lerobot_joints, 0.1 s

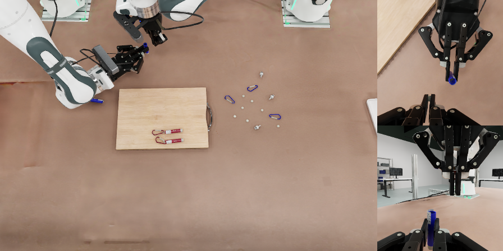R joints 2 43 17 -125 64 95 -164, 256 -147 86, -63 77 1, 77 63 -1, 13. L joints -43 35 -29 -92 18 120 -30, 263 -98 143, -1 3 -100, -76 -64 -1, 7. Camera 872 23 1030, -32 0 -95, -1 100 0
{"right_j1.pos": 2.2, "right_j2.pos": 42.8, "right_j3.pos": 16.8, "right_j4.pos": -125.3, "right_j5.pos": 63.5, "right_j6.pos": 95.4, "right_j7.pos": -164.0, "right_grip.pos": 14, "left_j1.pos": -43.2, "left_j2.pos": 35.0, "left_j3.pos": -29.2, "left_j4.pos": -92.3, "left_j5.pos": 18.2, "left_j6.pos": 119.6, "left_j7.pos": -29.5, "left_grip.pos": 8}

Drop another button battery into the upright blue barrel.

{"right_j1.pos": 2.2, "right_j2.pos": 42.8, "right_j3.pos": 16.8, "right_j4.pos": -125.3, "right_j5.pos": 63.5, "right_j6.pos": 95.4, "right_j7.pos": -164.0, "right_grip.pos": 0, "left_j1.pos": -46.5, "left_j2.pos": 39.5, "left_j3.pos": -29.1, "left_j4.pos": -83.6, "left_j5.pos": 18.4, "left_j6.pos": 114.6, "left_j7.pos": -29.8, "left_grip.pos": 0}
